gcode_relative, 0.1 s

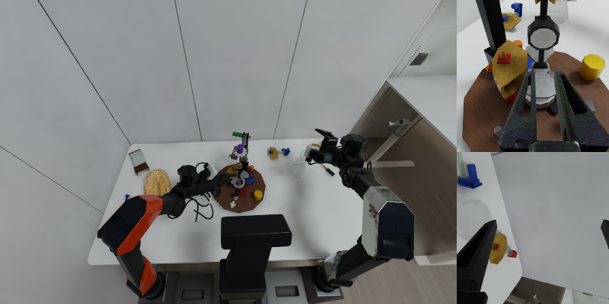R 440 -327 221, 90 28 -35, 40 -18 90, 91. L 331 23 141, 41 -88 -25, -90 -43 0, 15. Camera -75 21 831, 62 0 -79, -3 -100 -2

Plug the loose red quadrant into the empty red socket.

T1 G91 G1 X6.4 Y-9.5 Z0.1 A-3.8 B0.2 C-0.5 S91.5
T2 G91 G1 X0.0 Y0.0 Z0.0 A0.0 B0.0 C0.0 S15.0
